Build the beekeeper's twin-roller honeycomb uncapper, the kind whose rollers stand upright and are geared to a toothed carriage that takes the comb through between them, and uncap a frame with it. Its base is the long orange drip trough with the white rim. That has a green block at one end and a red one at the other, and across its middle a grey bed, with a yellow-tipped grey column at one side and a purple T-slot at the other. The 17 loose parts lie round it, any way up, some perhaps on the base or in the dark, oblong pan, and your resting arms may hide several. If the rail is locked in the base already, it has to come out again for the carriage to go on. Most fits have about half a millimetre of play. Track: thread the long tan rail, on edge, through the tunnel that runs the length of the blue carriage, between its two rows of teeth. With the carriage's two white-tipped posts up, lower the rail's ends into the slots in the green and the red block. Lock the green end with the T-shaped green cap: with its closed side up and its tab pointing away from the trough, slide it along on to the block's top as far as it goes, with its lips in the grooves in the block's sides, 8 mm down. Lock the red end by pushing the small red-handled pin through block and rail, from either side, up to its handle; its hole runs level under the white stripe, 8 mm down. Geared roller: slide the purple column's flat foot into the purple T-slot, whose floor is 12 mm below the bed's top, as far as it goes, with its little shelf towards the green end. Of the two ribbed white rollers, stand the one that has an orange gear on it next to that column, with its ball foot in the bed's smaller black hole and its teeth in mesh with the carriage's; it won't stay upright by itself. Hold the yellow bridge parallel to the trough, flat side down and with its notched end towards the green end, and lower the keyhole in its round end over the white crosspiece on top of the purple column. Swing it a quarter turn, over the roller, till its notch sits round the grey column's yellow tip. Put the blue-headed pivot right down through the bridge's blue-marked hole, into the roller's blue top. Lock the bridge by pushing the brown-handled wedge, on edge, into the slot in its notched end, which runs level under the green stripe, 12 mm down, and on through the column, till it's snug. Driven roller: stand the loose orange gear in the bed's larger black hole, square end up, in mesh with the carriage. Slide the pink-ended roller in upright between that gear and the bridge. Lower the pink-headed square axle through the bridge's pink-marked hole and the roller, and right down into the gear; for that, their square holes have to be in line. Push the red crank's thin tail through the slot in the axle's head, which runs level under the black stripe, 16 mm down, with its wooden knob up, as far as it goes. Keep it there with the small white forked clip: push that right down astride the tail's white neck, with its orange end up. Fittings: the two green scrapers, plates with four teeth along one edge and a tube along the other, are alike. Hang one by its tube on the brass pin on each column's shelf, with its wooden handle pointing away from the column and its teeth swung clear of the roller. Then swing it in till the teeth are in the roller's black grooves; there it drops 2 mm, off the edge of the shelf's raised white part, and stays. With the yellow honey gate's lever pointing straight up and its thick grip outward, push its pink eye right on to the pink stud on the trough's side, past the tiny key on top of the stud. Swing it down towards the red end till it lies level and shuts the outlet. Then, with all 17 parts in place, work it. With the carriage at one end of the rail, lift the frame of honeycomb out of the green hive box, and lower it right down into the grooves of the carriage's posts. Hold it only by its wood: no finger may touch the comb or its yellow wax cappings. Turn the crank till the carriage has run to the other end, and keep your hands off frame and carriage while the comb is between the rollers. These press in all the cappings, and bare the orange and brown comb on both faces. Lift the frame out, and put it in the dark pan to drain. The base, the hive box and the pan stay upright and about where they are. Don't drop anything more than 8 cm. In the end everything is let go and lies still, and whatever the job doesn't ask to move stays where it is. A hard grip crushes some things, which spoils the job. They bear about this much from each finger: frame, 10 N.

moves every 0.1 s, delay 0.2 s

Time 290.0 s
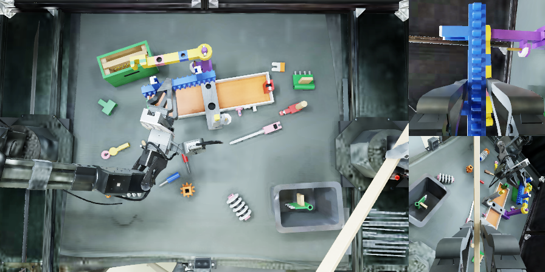C586 R570592245430572499451454574008 L479637289530504595497400505021

R496500501 L503516499505502501490
R497500501 L502515499504501500490
R497500501 L501515499503501500490
R496500501 L501510499
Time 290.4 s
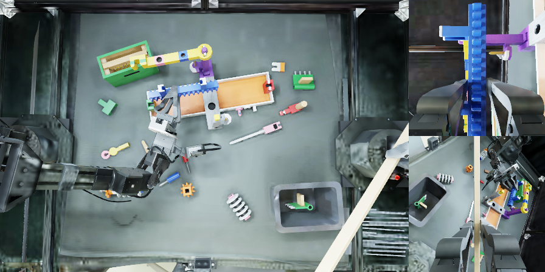C586 R570592245431572499451454574008 L481645289533500594502400500021

R496500502 L501507499
R497500501 L501506500
R497500502 L501505500
R496500502 L501504500502500498490
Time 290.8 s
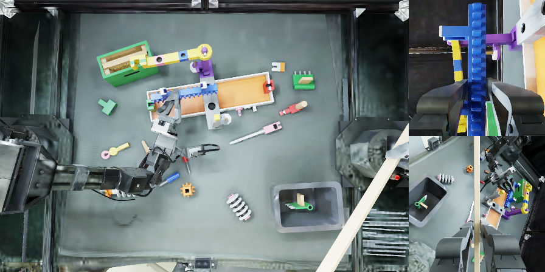C586 R570592245430572499451454574008 L480650289534500594503400499021

R496500501 L502502500
R496500501 L502502500
R496500501 L502502500501500497490
R496500501 L502500499501500497490
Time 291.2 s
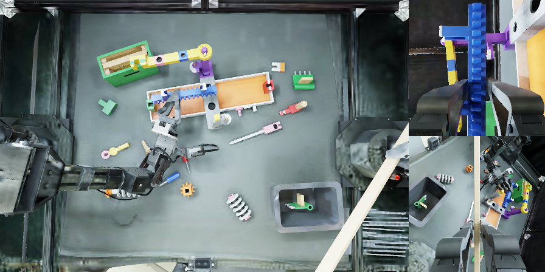C586 R570592246430572499451454574008 L480653289534500594504400498021

R496500501 L502497500501500497490
R496500501 L503496500501500497490
R496500502 L503496500501500496490
R496500501 L503496500501500496490
